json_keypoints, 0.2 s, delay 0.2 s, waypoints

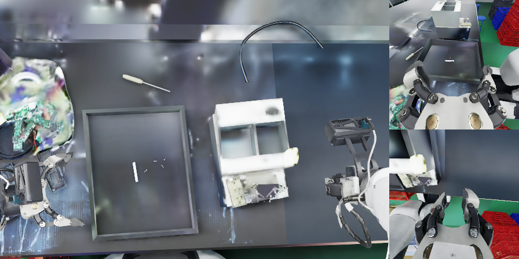R 333 -342 189, 20 2 -98, 11 -99 0, 37. L 339 153 132, 17 -95 -26, -98 -18 0, 120. Camera 285 3 958, 20 -9 -98, -4 -100 9
{"right": {"points": [309.0, -344.4, 306.5, 329.4, -313.8, 188.7, 335.7, -370.6, 189.0]}, "left": {"points": [318.6, 267.6, 162.7, 270.4, 140.8, 132.3, 408.3, 166.1, 131.7]}}

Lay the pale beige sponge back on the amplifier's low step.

{"right": {"points": [312.9, -365.4, 312.1, 334.7, -333.6, 194.8, 340.4, -391.3, 194.5]}, "left": {"points": [319.5, 267.3, 162.3, 271.5, 140.5, 131.7, 409.3, 166.0, 131.1]}}
